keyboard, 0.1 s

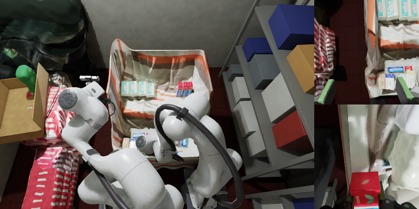R 44 1328 332, 35 94 4, -13 1 99, 35. L -291 848 477, -1 88 47, 100 0 2, 91. Camera 1240, 1 88 48, 100 -1 0

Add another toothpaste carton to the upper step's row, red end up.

R> a3 r10 s1 x35
